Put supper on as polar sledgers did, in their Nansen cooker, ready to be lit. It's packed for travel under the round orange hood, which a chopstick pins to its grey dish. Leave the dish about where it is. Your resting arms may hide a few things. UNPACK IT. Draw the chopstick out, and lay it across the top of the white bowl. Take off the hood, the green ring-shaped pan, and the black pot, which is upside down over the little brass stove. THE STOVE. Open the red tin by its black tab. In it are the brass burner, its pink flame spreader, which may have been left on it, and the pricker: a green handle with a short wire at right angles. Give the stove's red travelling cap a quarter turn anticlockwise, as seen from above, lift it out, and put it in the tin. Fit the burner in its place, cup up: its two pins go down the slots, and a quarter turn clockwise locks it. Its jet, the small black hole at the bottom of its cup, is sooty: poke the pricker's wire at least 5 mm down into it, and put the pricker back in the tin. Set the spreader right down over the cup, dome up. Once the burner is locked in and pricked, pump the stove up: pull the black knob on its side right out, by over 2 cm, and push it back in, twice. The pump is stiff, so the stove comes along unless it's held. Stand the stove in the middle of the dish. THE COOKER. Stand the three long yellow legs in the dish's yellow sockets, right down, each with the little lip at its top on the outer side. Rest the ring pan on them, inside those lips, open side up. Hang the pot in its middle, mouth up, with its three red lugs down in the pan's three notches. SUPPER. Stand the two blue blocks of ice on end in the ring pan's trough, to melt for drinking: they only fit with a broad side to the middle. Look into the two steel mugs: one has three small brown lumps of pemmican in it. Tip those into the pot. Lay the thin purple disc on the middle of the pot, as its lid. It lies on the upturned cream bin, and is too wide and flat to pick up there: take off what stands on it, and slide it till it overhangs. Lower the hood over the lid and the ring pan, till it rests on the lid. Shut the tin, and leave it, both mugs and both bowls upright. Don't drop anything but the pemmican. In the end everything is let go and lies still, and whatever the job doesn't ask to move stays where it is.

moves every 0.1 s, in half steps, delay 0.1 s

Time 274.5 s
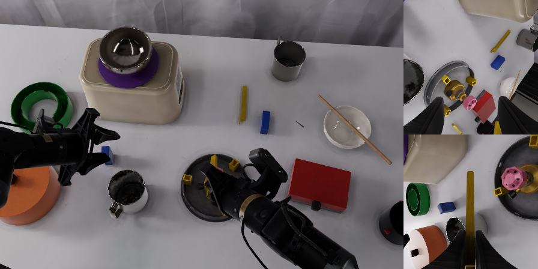C564 R504693319455570555553571454008 L452694339559571538543432559047

R500514530463532519493
R498516530463532519493
R496518532461530519493
R494520532461530519493
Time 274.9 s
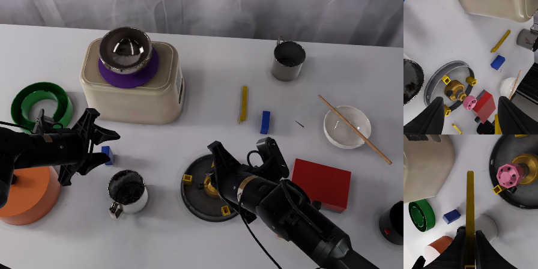C564 R504693324457575550536565433008 L452694339559571538543432559047

R490522533461530519493
R488524535461528519493
R487526537459528519493
R487528537459526521493
